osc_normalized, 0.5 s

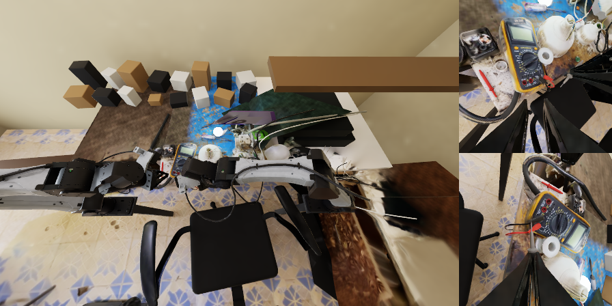R 113 104 92, 28 55 -79, 83 28 48, 7. L 105 227 133, 40 -41 -82, -36 -89 27, 24. Camera -68 -34 657, 45 -2 -89, -1 -100 1

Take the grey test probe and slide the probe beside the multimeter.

[-0.089, 0.060, 0.199, 0.135, -0.389, 0.305, 1.00, -0.072, -0.225, 0.194, -0.172, 0.014, -0.495, 0.40]
